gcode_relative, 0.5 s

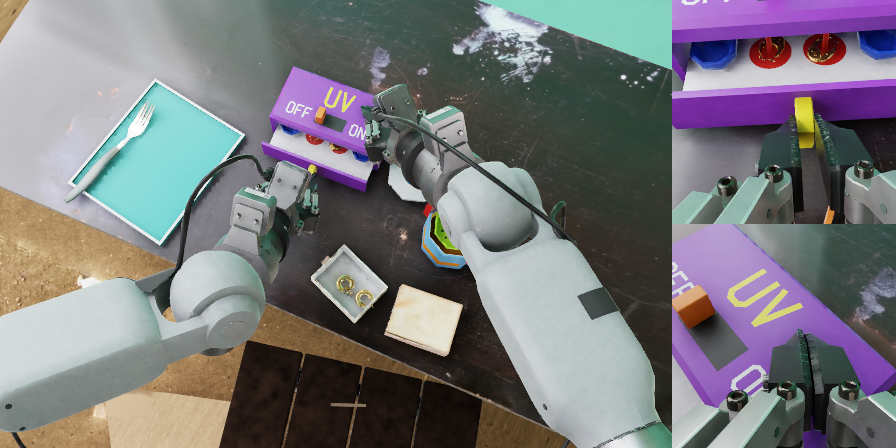R 774 108 62, 56 54 -63, 70 -71 0, 4. L 668 161 28, 74 -7 -67, -9 -100 0, 9. Camera 368 34 863, 28 8 -96, 28 -96 0

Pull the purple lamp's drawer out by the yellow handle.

T1 G91 G1 X0.0 Y0.0 Z0.0 A0.0 B0.0 C0.0 S3.5
T2 G91 G1 X-19.8 Y1.7 Z0.0 A0.0 B0.0 C0.0 S0.0
